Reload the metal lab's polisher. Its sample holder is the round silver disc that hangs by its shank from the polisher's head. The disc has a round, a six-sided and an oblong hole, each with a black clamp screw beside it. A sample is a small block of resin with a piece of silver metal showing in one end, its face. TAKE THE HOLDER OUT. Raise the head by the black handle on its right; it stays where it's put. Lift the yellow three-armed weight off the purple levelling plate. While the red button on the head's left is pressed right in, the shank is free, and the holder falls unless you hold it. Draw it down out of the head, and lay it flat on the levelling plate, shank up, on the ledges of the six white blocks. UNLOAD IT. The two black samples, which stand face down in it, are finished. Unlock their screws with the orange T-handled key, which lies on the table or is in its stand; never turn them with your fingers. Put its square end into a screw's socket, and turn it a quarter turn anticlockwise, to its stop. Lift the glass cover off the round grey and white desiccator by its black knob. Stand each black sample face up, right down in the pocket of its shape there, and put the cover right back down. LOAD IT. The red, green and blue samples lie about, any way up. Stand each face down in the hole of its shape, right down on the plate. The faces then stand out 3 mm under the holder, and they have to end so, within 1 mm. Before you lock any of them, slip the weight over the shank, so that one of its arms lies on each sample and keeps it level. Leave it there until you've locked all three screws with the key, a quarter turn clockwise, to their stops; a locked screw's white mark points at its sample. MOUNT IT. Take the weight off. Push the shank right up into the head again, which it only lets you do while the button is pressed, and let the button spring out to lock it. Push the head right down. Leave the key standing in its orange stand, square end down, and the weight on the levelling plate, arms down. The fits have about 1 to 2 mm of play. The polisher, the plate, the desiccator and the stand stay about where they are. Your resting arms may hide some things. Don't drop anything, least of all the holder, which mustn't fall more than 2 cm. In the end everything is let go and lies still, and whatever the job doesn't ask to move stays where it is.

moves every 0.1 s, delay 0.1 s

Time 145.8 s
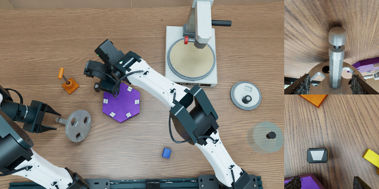C571 R465715329452588506516502599053 L427709292565576499521484596044

R488491496501497503500 L503498503
R488492496501497503500 L502498502
R488491496501497503500 L500497501
R488491496501498503500 L500497501
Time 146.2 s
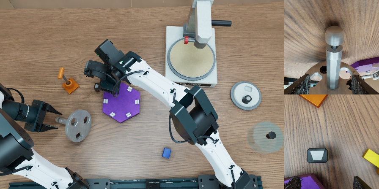C571 R465715329452588506516502599053 L428709292565576499520484597044

R488491496501498503500 L500497501
R488491496501498503500 L500497501
R488491496501497503500 L500498501
R488491496501497503500 L499498501
R489492496501498503500 L499498500
R491494497500498503500
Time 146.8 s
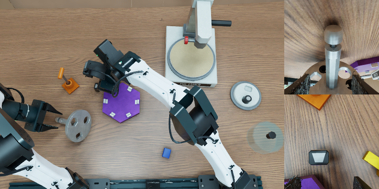C571 R464714328452587506515501599053 L428709293565576499520484597044

R491494497500498502500
R491494497500498502500
R492494497500498502500
R492495496
R493495496
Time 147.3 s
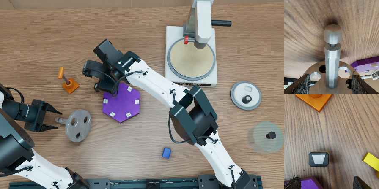C571 R464714329451587507515501599053 L428709293565576500520483597044

R493495496
R493495496
R491497495 L501502500
R489500494 L503504500
R486506493 L507509500
R484512494499499502500 L510512500
